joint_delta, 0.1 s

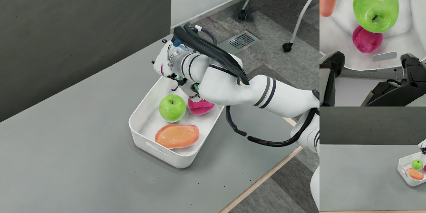R joints 27 -33 -105 99 20 -69 9, 363 -322 121, -31 -42 -85, 87 -48 -8, 87, tips 34 11 155, 32 127 164, 8 64 88, -10 70 89, -30 71 85. Camera 161 222 766, 28 -54 -79, -88 -47 0

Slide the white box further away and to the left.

R508529508489634607408478t499508501i498491501
